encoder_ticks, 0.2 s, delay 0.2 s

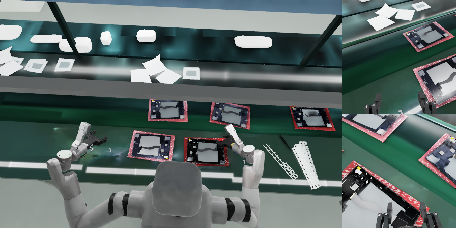R joints -4 27 13 -114 -12 51 62, 435 -280 112, 61 39 -69, 57 -82 4, 50. L joints 24 43 -59 -118 -14 57 -70, 364 438 251, 76 -30 -57, -38 -92 -3, 70. Camera -88 35 1317, 50 1 -87, 5 -100 2
2003,2356,2201,752,1909,2634,2756,50,2326,2538,1381,703,1883,2700,1251,70

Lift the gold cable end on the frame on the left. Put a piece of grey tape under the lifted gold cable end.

2068,2489,2054,775,1955,2604,2795,34,2326,2538,1381,703,1883,2700,1251,70
